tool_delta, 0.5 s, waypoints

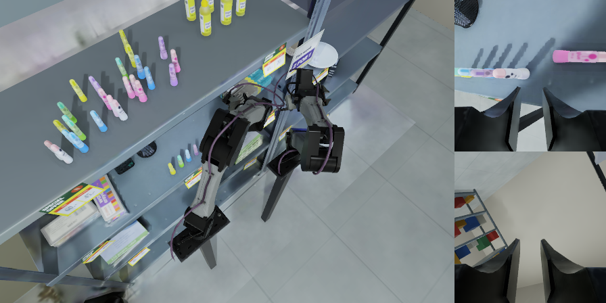R 393 845 720, 58 63 52, -20 -51 84, 24. L -33 897 576, -77 54 33, 61 51 60, 25. Camera 967, 0 87 49, 100 0 0

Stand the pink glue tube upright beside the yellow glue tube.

R500500500500500500499 L522530521506496444540
